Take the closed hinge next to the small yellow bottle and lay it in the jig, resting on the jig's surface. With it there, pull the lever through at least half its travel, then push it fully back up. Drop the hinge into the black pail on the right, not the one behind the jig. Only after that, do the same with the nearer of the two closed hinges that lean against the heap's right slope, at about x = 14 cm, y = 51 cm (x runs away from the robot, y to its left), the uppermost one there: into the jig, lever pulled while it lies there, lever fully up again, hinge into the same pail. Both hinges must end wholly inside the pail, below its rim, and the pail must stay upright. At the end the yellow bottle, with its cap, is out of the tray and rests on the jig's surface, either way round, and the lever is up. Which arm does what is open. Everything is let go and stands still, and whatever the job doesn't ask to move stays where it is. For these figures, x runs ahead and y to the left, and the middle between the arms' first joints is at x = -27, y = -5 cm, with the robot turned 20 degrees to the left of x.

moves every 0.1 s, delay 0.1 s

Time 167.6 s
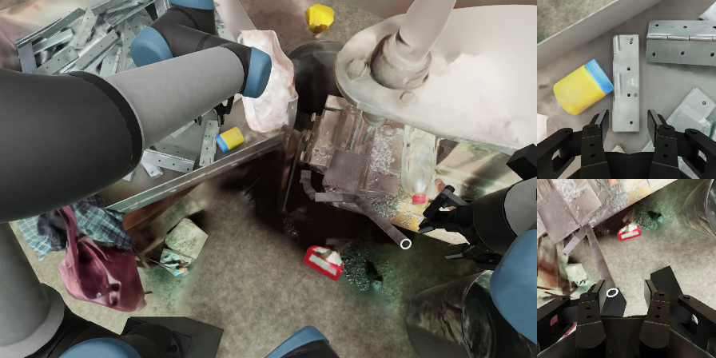C568 R563631278482598505570516430043 L463684360497596471400500508043

L501512496
L501509498
L501508499
L501506499
L501505500
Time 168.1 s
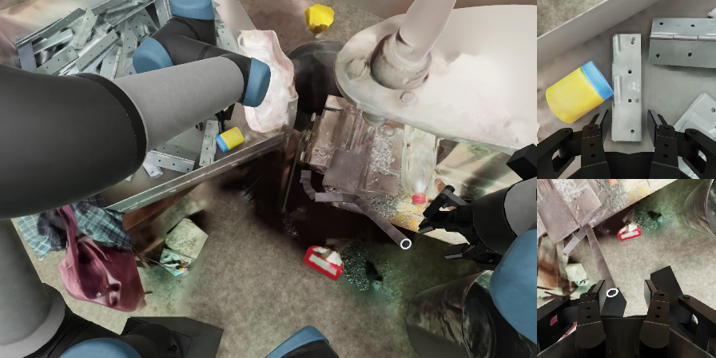C568 R563631278482598505570516430043 L463687359498596471400500508043

L501503500
L501502500
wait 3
L500499500
L500497500
L500497500
L500498500
L500498500500500500460
L500499500500500500460
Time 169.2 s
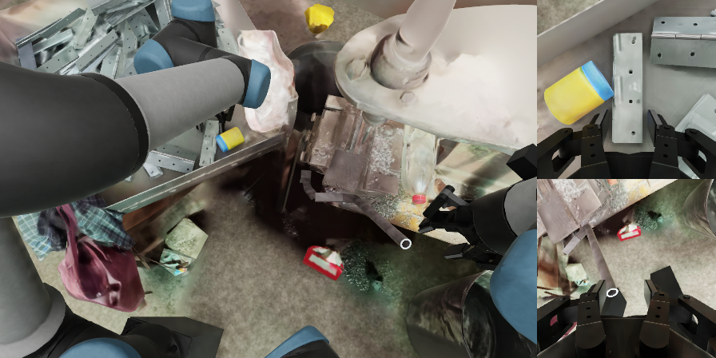C568 R563631278482598505570516431043 L463688359498596471400500508043

L500499501500500500460
hold
L496492501500500500466
L491484502500500500468
L487469497500500500468
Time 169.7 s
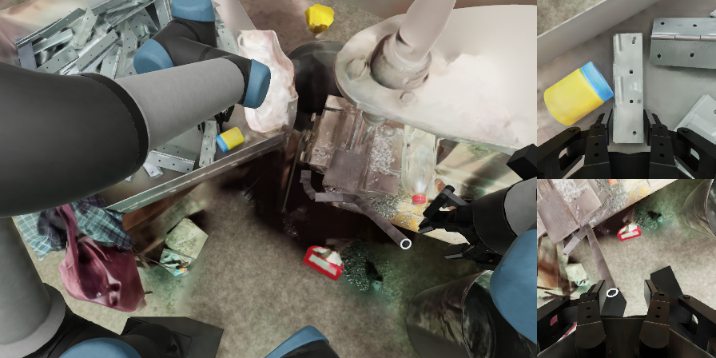C568 R563631278482598505570516431043 L463688359498596470400500508032

L485455492500500500468
L485451487
L485450484
L489462487
L492475491
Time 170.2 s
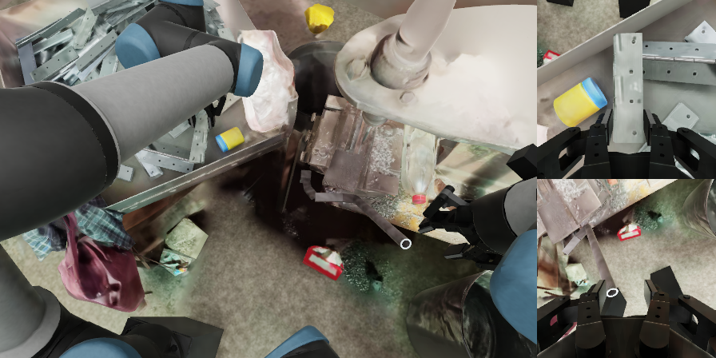C568 R563631278482598505570516431043 L459676356498595470400500508032

L495486494
L496492497
L497496499
L497498499
L498499500
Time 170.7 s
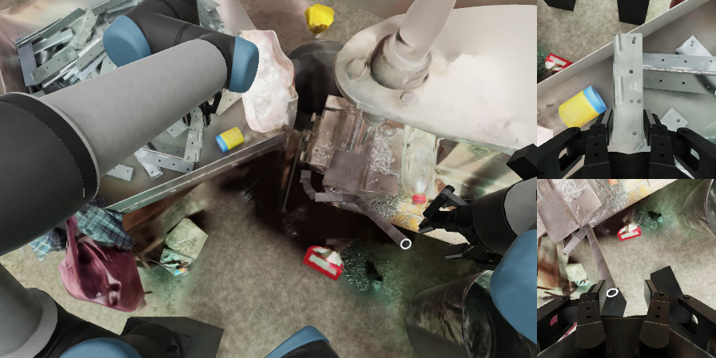C568 R563631278482598505570516431043 L458672354498595470400500508032

hold
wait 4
L502493493502492500490
L503486487503483501490
L508474474504466501490
L512465464506451501490
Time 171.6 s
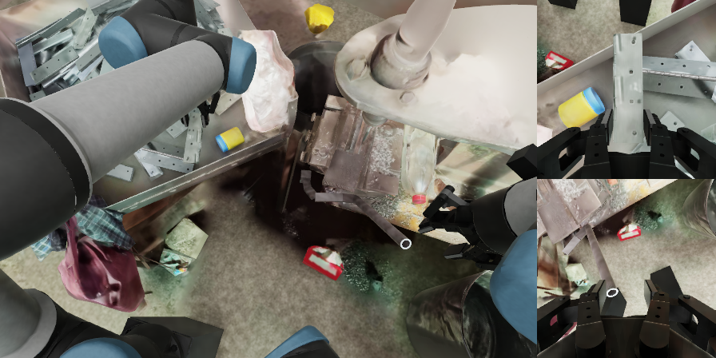C568 R563631278482598505570516431043 L457670353499596471400500502032

L520465456506438502490
L527469450505429502490
L535478448504423502490
L541486446503421501490
L548493446502419500490
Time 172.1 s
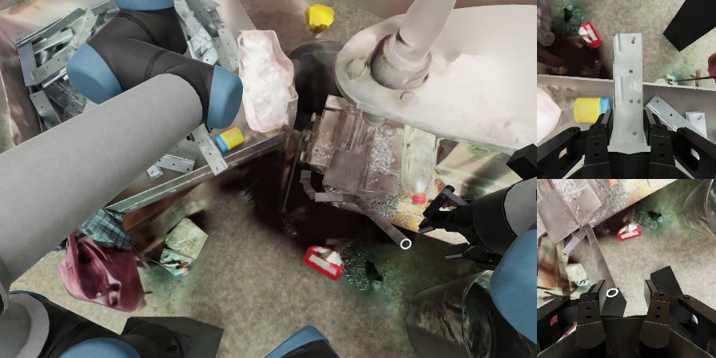C568 R563631278482598505570516431043 L463661340512597481418499443032

L554498446502417500490
L563502446501414499490
L569503447501413499490
L560503456501427499490
L571504457501424498490
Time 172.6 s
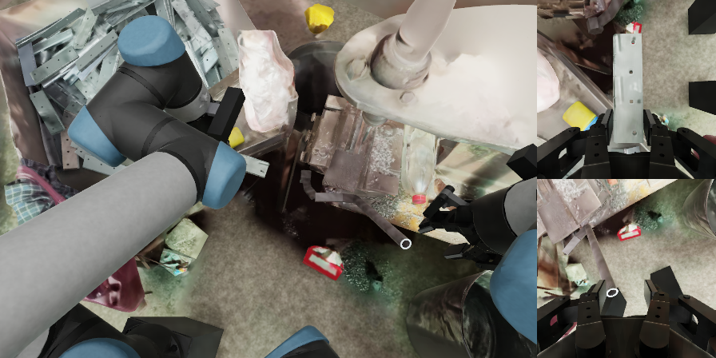C568 R563631278482598505570516431043 L476660327519598495475500403032

L561504465501437498490
L570504465501434497490
L559504472501447497490
L568504471502443497490
L556503477501454497490
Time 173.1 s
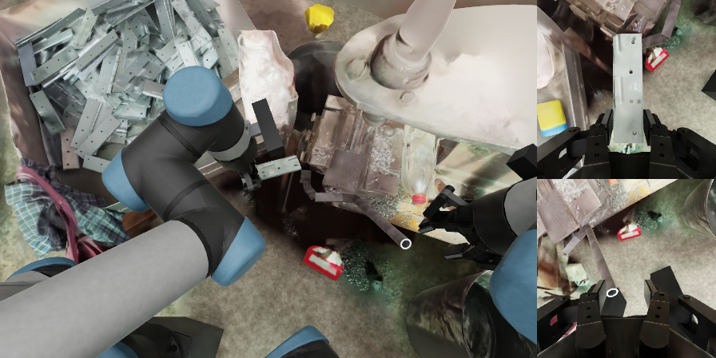C568 R563631278482598505570516431043 L493661318519598508535501406032

L565504475502449497490
L551503480501460498490
L562506485502456497490
L572509491503453497490
L579512506504457496490
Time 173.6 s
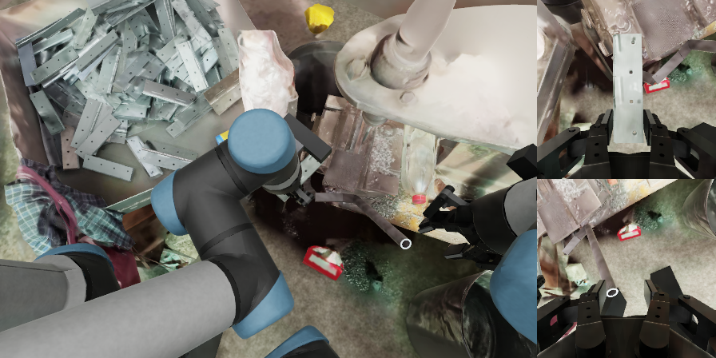C568 R563631278482598505570516431043 L510663311515597518575501434032

L582516519505462496490
L574516531505472497490
L564517539504481497490
L548517535503489498490
L534516530502494499490
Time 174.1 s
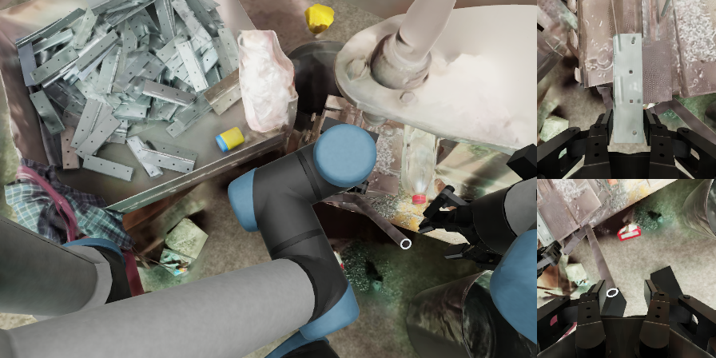C568 R563631278482598505570516431043 L531667317509596526593501464032

L521512520501497499490
L513508513
L508504507
L505502504
L504500503
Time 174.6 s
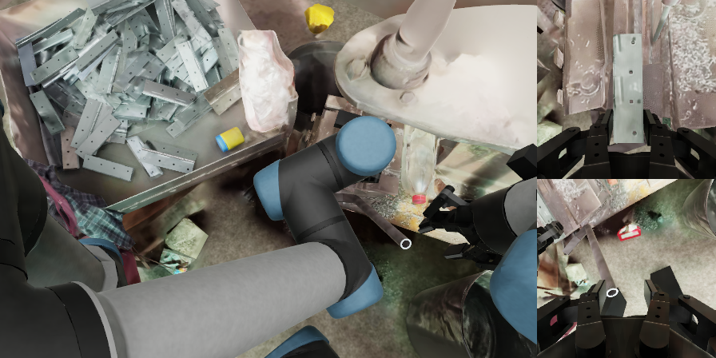C568 R563631278482598505570516431043 L537671323509596527595501468032

L503500502
L503499501
L502499501
hold
hold
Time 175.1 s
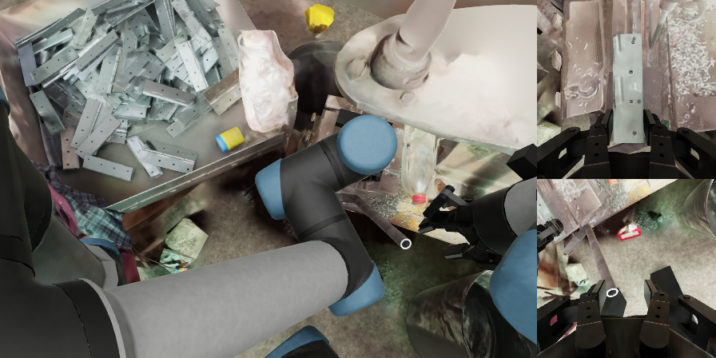C568 R563631278482598505570516431043 L538671323509596528595500468032

hold
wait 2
L500500499500500500514
L500500499500500500511
L500500499500500500511
L499500499500500500511
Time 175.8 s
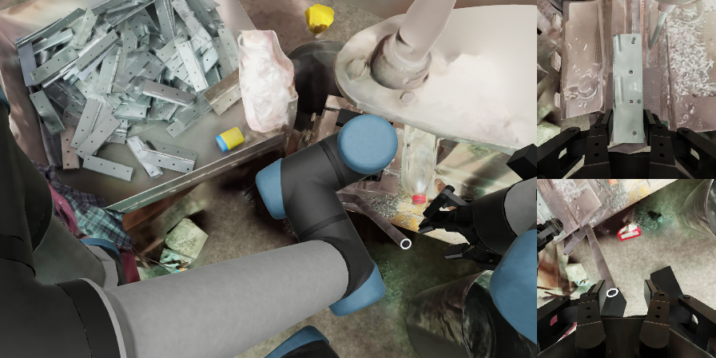C568 R563631278482598505570516431043 L538671323509596528595500468032

L495493490500500500511
L490487481
R498503501503504507500 L467481476499501500500
R497507501507508515500 L445476474499502501500
R493514501514515528500 L422474486499509502500
